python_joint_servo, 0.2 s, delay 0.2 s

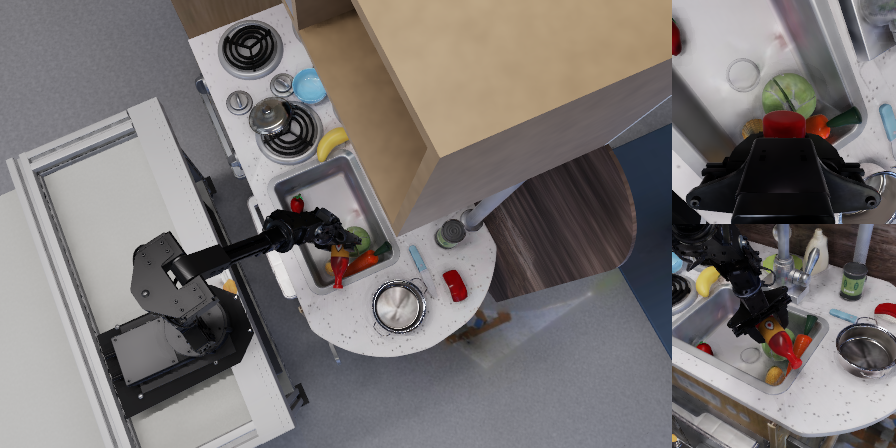R joints 13 6 41 -20 30 -31, 283 38 110, 27 -12 -96, 84 -46 29, 33. Camera 202 -130 1060, 9 21 -97, 91 -41 0
arm.servo_j([0.236, 0.112, 0.718, -0.341, 0.525, -0.540])
arm.gripper.move(0.033)

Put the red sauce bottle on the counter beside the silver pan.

arm.servo_j([-0.038, 0.096, 0.703, -0.129, 0.686, -0.741])
arm.gripper.move(0.000)
